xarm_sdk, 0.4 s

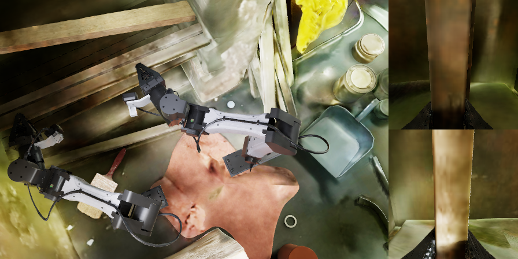R 342 29 532, 98 18 1, -1 -1 100, 21. L 336 396 536, 100 -7 0, 0 1 -100, 21. Camera -110 55 1513, 21 -10 -97, -41 -91 0
right.set_servo_cartesian([341.7, 29.2, 531.7, 89.5, -0.6, 100.6])
right.set_gripper_position(188)
left.set_servo_cartesian([335.5, 396.0, 536.2, -89.9, 0.7, -94.0])
left.set_gripper_position(186)

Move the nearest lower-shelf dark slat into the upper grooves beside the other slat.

right.set_servo_cartesian([349.0, 33.8, 520.5, 89.1, -0.1, 102.6])
right.set_gripper_position(0)
left.set_servo_cartesian([338.5, 399.6, 521.6, -89.4, 0.2, -91.5])
left.set_gripper_position(0)
